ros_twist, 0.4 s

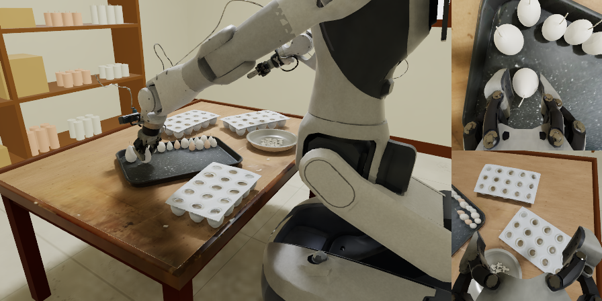R 462 -238 250, 83 13 -54, 16 -99 0, 126. L 599 280 39, 42 -8 -90, -17 -98 0, 39. Camera -212 1019 509, 50 -77 -39, -84 -54 0

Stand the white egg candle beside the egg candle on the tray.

right_twist: {linear: {x: 0.000, y: 0.000, z: 0.000}, angular: {x: 0.00, y: 0.00, z: 0.00}}
right_gripper: {position: 0.126}
left_twist: {linear: {x: 0.001, y: 0.001, z: -0.013}, angular: {x: 0.01, y: 0.01, z: 0.00}}
left_gripper: {position: 0.058}
